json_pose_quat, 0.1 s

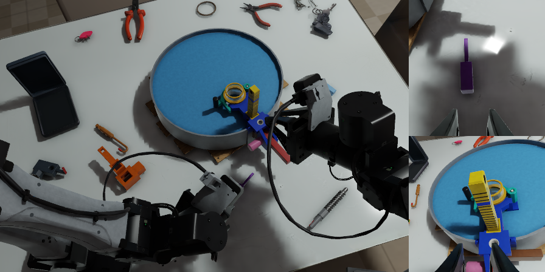R 263 -45 147, 54 74 -41, 71 -66 -25, 23. L 124 39 40, 60 -45 -66, -60 -80 -1, 24. Camera -88 -1 737, 46 12 -88, 13 -99 -7
{"right": {"position": [0.263, -0.045, 0.147], "rotation": [0.312, -0.794, -0.269, -0.447], "gripper": 0.023}, "left": {"position": [0.124, 0.039, 0.040], "rotation": [0.127, 0.865, -0.289, 0.391], "gripper": 0.024}}

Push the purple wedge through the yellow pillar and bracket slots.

{"right": {"rotation": [0.312, -0.794, -0.269, -0.448], "gripper": 0.022}, "left": {"position": [0.131, 0.041, 0.041], "rotation": [0.134, 0.850, -0.252, 0.443], "gripper": 0.025}}
